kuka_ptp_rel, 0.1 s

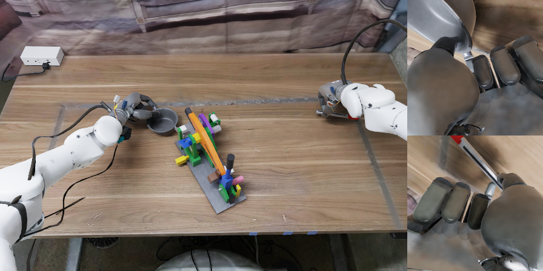R joints 22 -46 -116 -56 2 -7 9, 707 -395 34, -3 -17 -98, -97 23 -2, 7, tips -36 -153 231, -37 -171 232, -14 -141 137, 7 -140 130, 21 -146 122. L joints -5 34 102 -49 -46 -8 14, 725 164 31, 12 -66 -74, 87 43 -24, 0, tips -51 164 213, -53 172 213, -25 149 131, -6 151 126, 10 156 118. Camera 37 28 877, 57 -1 -82, -3 -100 0

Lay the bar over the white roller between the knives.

R: GRIP(0.0)
L: PTP_REL {A1 0.23, A2 -0.13, A3 -0.08, A4 0.26, A5 -0.07, A6 -0.23, A7 0.06}
L: GRIP(0.0)
